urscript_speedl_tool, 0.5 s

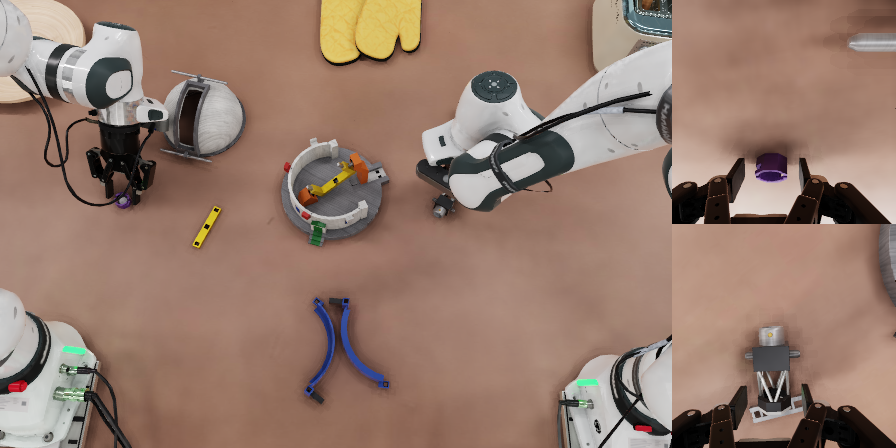R 245 1069 523, 0 100 -1, -82 1 57, 58. L -451 1075 509, -15 80 -59, 97 -1 -26, 58. Camera 1090, 0 92 38, 100 0 0

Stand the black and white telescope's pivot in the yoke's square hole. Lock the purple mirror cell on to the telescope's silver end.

speedl(in_tool([-0.001, 0.001, 0.001, 0.00, 0.00, 0.00]), a=5) # right
rq_move(250) # right
speedl(in_tool([0.000, -0.001, -0.003, 0.00, 0.01, 0.00]), a=5) # left
rq_move(254) # left
